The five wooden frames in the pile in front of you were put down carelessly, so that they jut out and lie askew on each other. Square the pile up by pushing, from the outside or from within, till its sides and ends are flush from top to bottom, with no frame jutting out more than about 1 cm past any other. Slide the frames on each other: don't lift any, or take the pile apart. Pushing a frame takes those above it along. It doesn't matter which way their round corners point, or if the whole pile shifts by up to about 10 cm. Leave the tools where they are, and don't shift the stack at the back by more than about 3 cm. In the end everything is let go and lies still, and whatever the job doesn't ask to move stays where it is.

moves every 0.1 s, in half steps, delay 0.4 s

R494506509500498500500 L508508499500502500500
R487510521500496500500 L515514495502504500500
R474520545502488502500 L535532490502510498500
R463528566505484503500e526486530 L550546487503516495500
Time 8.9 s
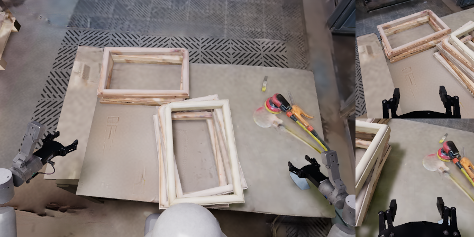C566 R620754322472558576594501534071e614756208 L404721331532558575592501460071e387714209

R449540588507480503500e531484547 L570566481503522493500
R443552600504476501500 L581582477503526493500
R436548607505474503500 L589590476503526493500
R438542610507474503500 L591590474503526493500
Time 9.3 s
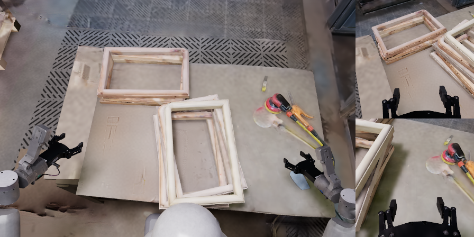C566 R615759330466556575592502540071e616756214 L411726329538555574589501454071e388714206

R437542613509474503500 L591590474503528493500
R437540615509476503500 L591590474503528493500
R433536614509476503500 L595590473503528493500
R429532612509476505500 L595588473503528493500
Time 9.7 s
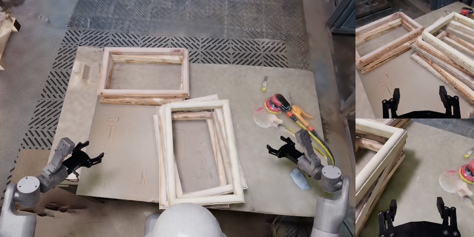C566 R601771351451554569582502557071e620754229 L429743325554551567578499437071e389715203

R432526597507480505500 L597588475503528493500e471478568
R440518584507482505500 L595588475503528493500e469480589
R457508556505488503500 L594590471501528494500
R470502538503494504500 L593586473501526494500
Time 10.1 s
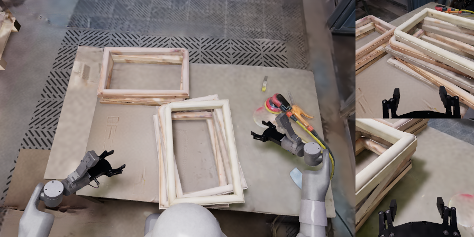C566 R589783372439550561571500570071e617755251 L448761320569545556563500423071e387713209

R485500517 L579572478501522496500
R491500506 L566560480501520496500
R496498501e508490501 L544540486500514498500
R496498501e510488500 L527526489498508500500
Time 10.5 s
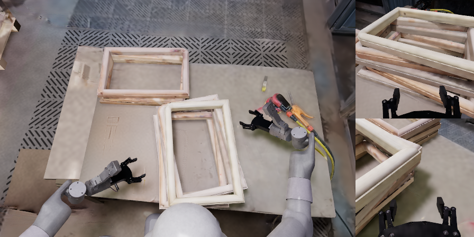C566 R580787384433547557565499576071e610754267 L468777316581539544548500412071e382711227

R504500501 L511510496
L504506499
hold
hold
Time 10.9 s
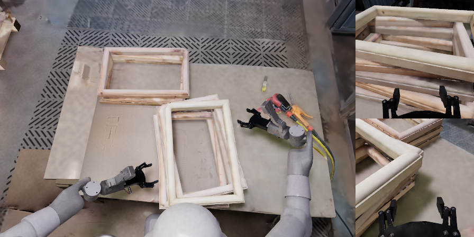C566 R579787385432547557564500577071e609753268 L478786314585538536539500408071e382711243

hold
hold
hold
hold
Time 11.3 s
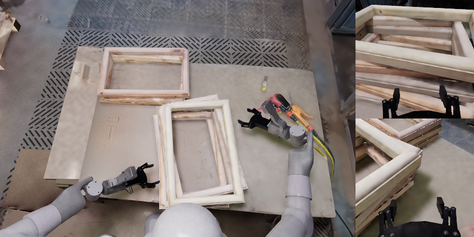C566 R579786385432547557564500577071e610753268 L478787314586538535538500408071e382711245

hold
R492502499 L510500500
R482502499 L518500501
R465506498 L534500498
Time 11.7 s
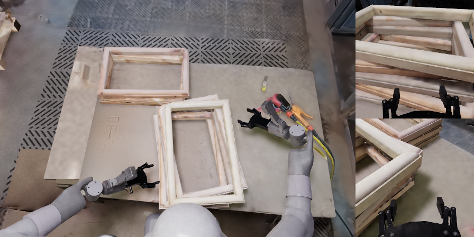C566 R579787385432547557564500577071e610753268 L478787314586538535538500408071e382711246

R455510498 L542502499
R460508501 L537502491
R468506504 L526500487
R468504514 L527500481
R465500522 L532500474e500512500
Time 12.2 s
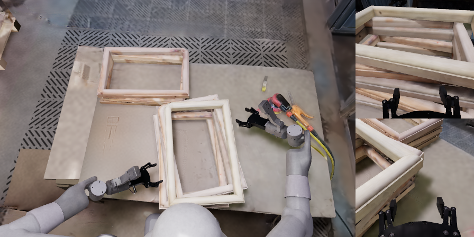C566 R575786386433547558565499576071e609753268 L484787314585538536539500408071e383712249

R465498518 L528500475e500512498
R470498512 L521498480
R479498506 L510498490
R486500500 L507498495
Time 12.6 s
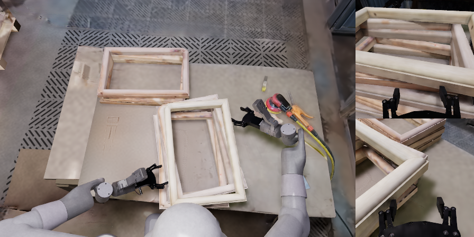C566 R570788388433547558565499576071e607754270 L490787311585538536538501408071e383712252

R489502498 L504498497
R489502498
R489502498
R489502498
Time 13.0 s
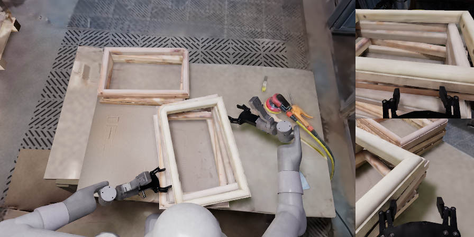C566 R567787390433547557565499576071e605754272 L492787309585538536538500408071e383714251

R491502497
R491502497
R493502497
R496500499
R496500499
R496500499
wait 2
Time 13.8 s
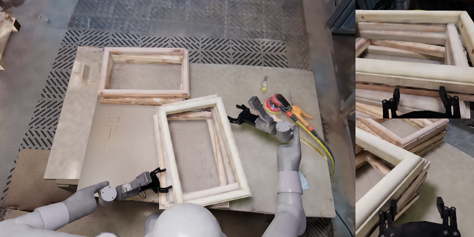C566 R566787390433547557564500576070e605754271 L492787309586538535538500408071e383714251

R506502491 L487502506
R515504483 L475504508
R535510455502498500500 L454508524500494502500
R547514435502498502500 L442512539500492502500
R554526405502498502500 L445516556498490502500
R553530385502498500500 L455518567498488502500
R554538371500498500500 L467522589499486504500
R552538369500498500500 L472528607499486504500
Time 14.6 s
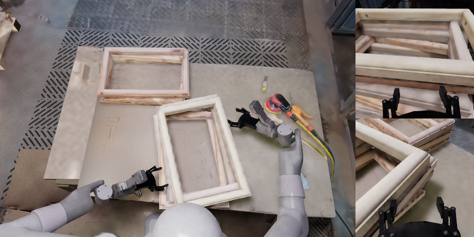C566 R568788382429545554561500579070e609756264 L485788313585538537540500408071e383713250

R545538378500498498500 L473530623499484504500
R539534387500496498500 L472534629499482504500
R523526415 L472536629497482507500
R509520437500500498500 L470536629497482507500
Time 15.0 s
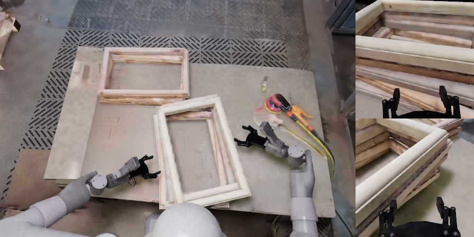C566 R575792357425541553558500582070e617757244 L477793331580540545550499413071e385714257

R498508468 L472536629499482504500
R495504485 L472538627497482505500
R485500486 L475534608497486505500
R481500485 L478526591499488504500e543536539
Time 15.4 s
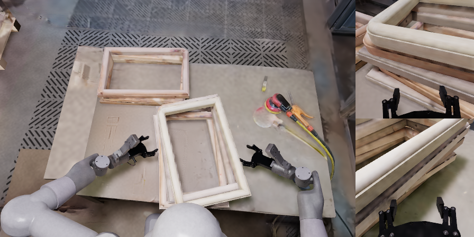C566 R577797339424540551555500583070e621754228 L471799359571543555561499421071e392718272

R479500485 L482522560499490504500e529528523
R479500483 L488514537498494502500
R479500485 L493508516
R490500490 L497504505
